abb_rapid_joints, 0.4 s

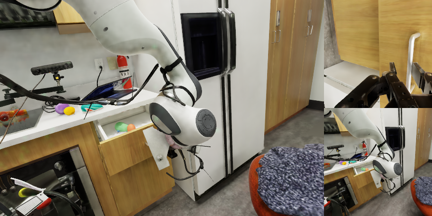R joints -15 41 -1 -115 73 119 -63, 557 28 28, 20 82 -54, 13 53 84, 31. Camera 186 -446 389, 62 72 -32, 71 -69 -15
MoveAbsJ [-15.4,40.8,-1.1,-115.2,73.4,118.7,-62.9], vmax, fine, tool0;
g_MoveTo 30.5;

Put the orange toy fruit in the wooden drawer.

MoveAbsJ [-13.2,29.0,-3.9,-122.8,69.2,122.9,-53.6], vmax, fine, tool0;
g_MoveTo 70.1;
